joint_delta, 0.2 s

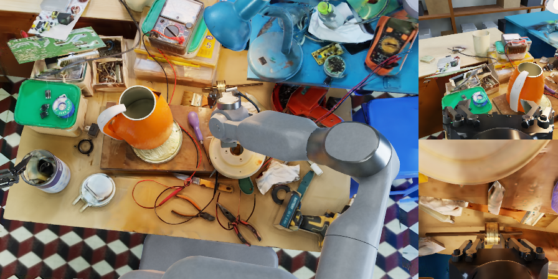R joints -155 -80 82 77 -47 -1 -39, 623 40 39, 60 14 -79, -24 97 -1, 27. L joints 135 -51 -111 -122 -56 32 48, 297 463 334, 78 -28 -56, -33 -94 0, 88. Camera 108 -4 1302, 27 4 -96, 16 -99 0

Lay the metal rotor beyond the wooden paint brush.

R499501501499499500501513
